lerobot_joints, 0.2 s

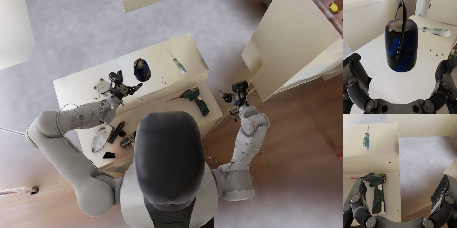R joints -87 -76 121 -128 -48 -25 61, 454 -344 270, 93 25 -27, 26 -97 -2, 120. L joints 150 54 -111 -100 -23 4 52, 561 158 244, 80 -59 -9, -59 -81 0, 119. Camera 43 -19 1200, 29 -2 -96, -8 -100 -1
{"right_j1.pos": -86.6, "right_j2.pos": -76.1, "right_j3.pos": 121.4, "right_j4.pos": -128.0, "right_j5.pos": -48.3, "right_j6.pos": -25.2, "right_j7.pos": 61.1, "right_grip.pos": 100, "left_j1.pos": 150.2, "left_j2.pos": 54.0, "left_j3.pos": -111.4, "left_j4.pos": -99.9, "left_j5.pos": -22.7, "left_j6.pos": 3.8, "left_j7.pos": 52.0, "left_grip.pos": 99}

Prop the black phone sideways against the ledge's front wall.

{"right_j1.pos": -86.6, "right_j2.pos": -76.1, "right_j3.pos": 121.4, "right_j4.pos": -128.0, "right_j5.pos": -48.3, "right_j6.pos": -25.2, "right_j7.pos": 61.1, "right_grip.pos": 100, "left_j1.pos": 148.3, "left_j2.pos": 53.9, "left_j3.pos": -109.9, "left_j4.pos": -100.2, "left_j5.pos": -20.9, "left_j6.pos": 3.2, "left_j7.pos": 50.0, "left_grip.pos": 100}
